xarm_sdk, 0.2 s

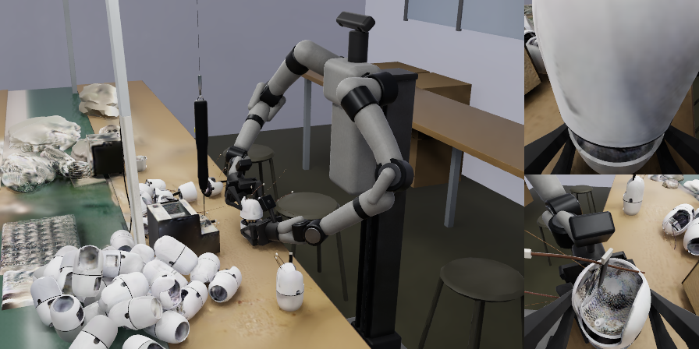R 338 12 106, -7 94 -33, 100 8 1, 67. L 338 18 29, 40 -89 -24, -91 -41 0, 68. Camera 930 1692 857, -33 -88 -34, -94 35 0
right.set_servo_cartesian([337.9, 11.5, 105.8, 178.1, -70.6, 96.2])
right.set_gripper_position(635)
left.set_servo_cartesian([337.8, 18.1, 29.0, -179.8, -76.3, -66.0])
left.set_gripper_position(644)

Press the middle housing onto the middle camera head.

right.set_servo_cartesian([338.6, 11.0, 98.2, 180.1, -70.9, 94.2])
right.set_gripper_position(535)
left.set_servo_cartesian([337.8, 18.1, 29.0, -180.2, -76.3, -65.6])
left.set_gripper_position(566)
